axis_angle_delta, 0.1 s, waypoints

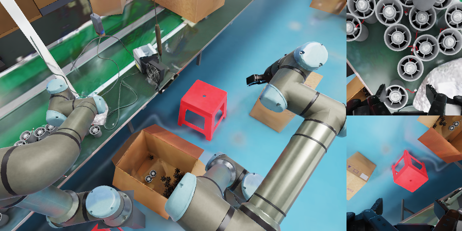R 372 -366 1150, 48 -3 -88, 1 100 -3, 88. L 425 482 837, -1 0 -100, 97 25 0, 72. Camera -157 32 1779, 54 -3 -84, -8 -100 -1

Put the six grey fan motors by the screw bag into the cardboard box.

left position: 0.7 3.1 -1.5; rotation: 0.01 -0.18 -0.98 0.4; gripper: 7.2
